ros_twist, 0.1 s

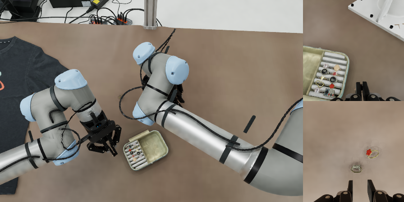R 557 -163 39, -20 -53 -83, 93 -36 0, 25. L 336 91 88, -52 -37 -77, -63 77 6, 7. Camera 211 -28 844, 40 -1 -92, 3 -100 3

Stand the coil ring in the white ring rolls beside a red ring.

right_twist: {linear: {x: 0.001, y: 0.010, z: 0.000}, angular: {x: -0.03, y: 0.01, z: 0.00}}
right_gripper: {position: 0.026}
left_twist: {linear: {x: -0.010, y: -0.002, z: -0.001}, angular: {x: -0.09, y: 0.05, z: -0.02}}
left_gripper: {position: 0.000}
